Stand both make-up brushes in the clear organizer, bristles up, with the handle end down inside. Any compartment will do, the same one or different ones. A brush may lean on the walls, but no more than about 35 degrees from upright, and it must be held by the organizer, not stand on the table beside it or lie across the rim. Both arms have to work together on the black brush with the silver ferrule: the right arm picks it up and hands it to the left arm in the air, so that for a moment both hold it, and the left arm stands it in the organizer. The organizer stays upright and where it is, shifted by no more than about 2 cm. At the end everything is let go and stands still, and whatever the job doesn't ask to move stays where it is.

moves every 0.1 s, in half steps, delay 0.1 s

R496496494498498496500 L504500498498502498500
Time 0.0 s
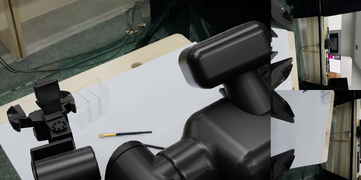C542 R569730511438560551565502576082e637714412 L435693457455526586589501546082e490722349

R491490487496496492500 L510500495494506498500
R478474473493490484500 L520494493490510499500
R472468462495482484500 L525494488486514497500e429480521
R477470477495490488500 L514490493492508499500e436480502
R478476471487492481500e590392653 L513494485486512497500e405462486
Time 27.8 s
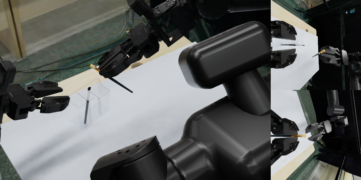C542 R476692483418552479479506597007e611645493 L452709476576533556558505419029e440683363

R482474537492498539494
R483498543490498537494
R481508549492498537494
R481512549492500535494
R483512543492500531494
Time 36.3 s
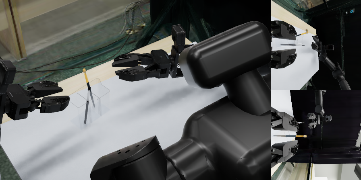C542 R484714509405490471470503595030e606685484 L452708476576533556558505419029e440683363

done
